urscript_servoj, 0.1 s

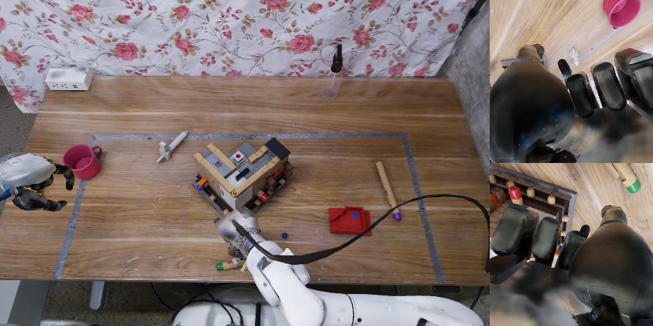R joints -20 -44 -76 -141 -67 -49 61, 397 35 124, -2 13 -99, -96 -30 -2, 30, tips 1 -151 239, 2 -190 240, 9 -150 145, 31 -152 139, 49 -153 126. L joints 80 62 -41 -107 8 -27 -53, 447 398 275, -1 -25 -97, 100 -6 0, 27, tips -33 153 225, -31 189 223, -17 159 128, 3 163 122, 21 171 111. Camera 109 -12 1041, 49 1 -87, 2 -100 0
servoj([-0.3564, -0.7649, -1.3352, -2.4597, -1.1628, -0.8582, 1.0617]) # right
rq_move(175) # right
set_thumb([0.001, -0.151, 0.239]) # right
set_index([0.002, -0.190, 0.240]) # right
set_middle([0.009, -0.150, 0.145]) # right
set_ring([0.031, -0.152, 0.139]) # right
set_little([0.049, -0.153, 0.126]) # right
servoj([1.3958, 1.0763, -0.7155, -1.8624, 0.1466, -0.4773, -0.9165]) # left
rq_move(182) # left
set_thumb([-0.033, 0.153, 0.225]) # left
set_index([-0.031, 0.189, 0.223]) # left
set_middle([-0.017, 0.159, 0.128]) # left
set_ring([0.003, 0.163, 0.122]) # left
set_little([0.021, 0.171, 0.111]) # left

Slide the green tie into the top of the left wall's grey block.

servoj([-0.4290, -0.7307, -1.3932, -2.4148, -1.2365, -0.9156, 1.0156]) # right
rq_move(169) # right
set_thumb([0.001, -0.152, 0.239]) # right
set_index([0.002, -0.189, 0.239]) # right
rq_move(174) # left
set_thumb([-0.032, 0.153, 0.225]) # left
